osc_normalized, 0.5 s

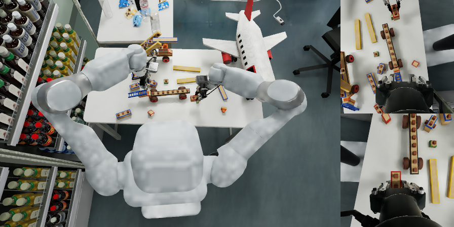R 445 -208 94, -2 26 -97, 100 4 -1, 31. L 476 78 235, 3 -4 -100, -98 22 -4, 41. Camera -27 -25 1216, 32 -1 -95, -6 -100 -1

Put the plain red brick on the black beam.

[0.223, 0.304, 0.115, -0.009, -0.003, -0.002, 1.00, 0.000, 0.000, 0.000, 0.000, 0.000, 0.000, 0.08]
